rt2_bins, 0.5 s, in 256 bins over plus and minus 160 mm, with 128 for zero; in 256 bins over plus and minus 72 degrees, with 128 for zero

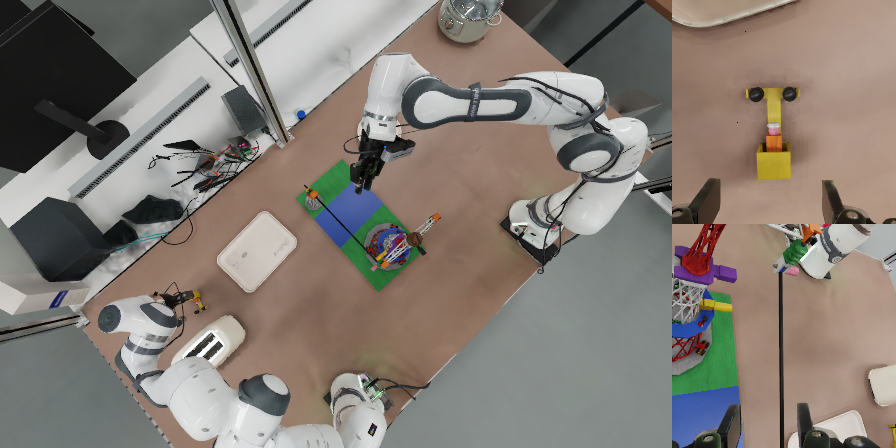R 520 0 382, -40 59 -70, 14 80 59, 39. L 707 745 103, -1 1 -100, 27 96 1, 67. Camera 409 205 1181, 10 -9 -99, -68 -74 0

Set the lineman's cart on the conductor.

0 128 128 128 128 128 128 136 130 125 88 127 128 128 52
